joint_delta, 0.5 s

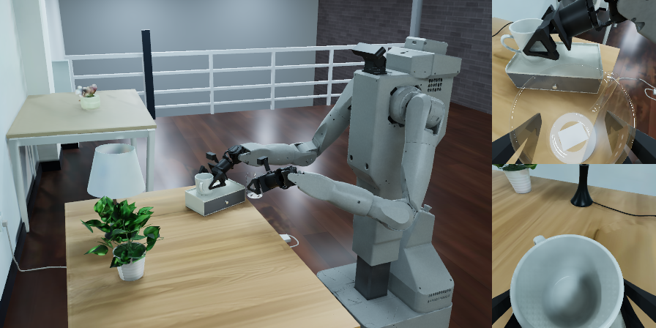R joints -25 -24 19 85 -25 -37 9, 787 -197 113, 84 33 -43, 37 -93 1, 89. L joints 21 19 -27 -100 8 39 45, 611 -44 139, 37 -83 -43, -91 -41 1, 70. Torso joints -380. Camera 1332 1675 912, -35 -87 -34, -93 37 0

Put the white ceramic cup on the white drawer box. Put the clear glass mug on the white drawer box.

R509494493515492500510501 L500500500500500500500459
